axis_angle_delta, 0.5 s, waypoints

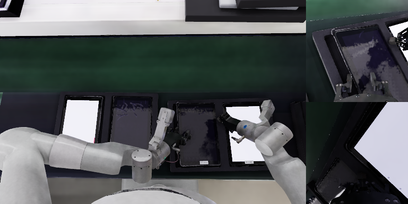R 337 -243 40, 43 30 -85, -65 -55 -52, 0. L 281 -83 53, 52 -53 -67, -36 -85 40, 40. Camera 147 1 855, 31 3 -95, 1 -100 -3

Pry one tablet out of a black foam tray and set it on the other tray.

right position: -0.7 0.5 -0.6; rotation: 0.37 0.87 0.32 1.7
left position: -0.5 -0.9 1.9; rotation: -0.96 0.26 0.07 12.4; gripper: 3.6
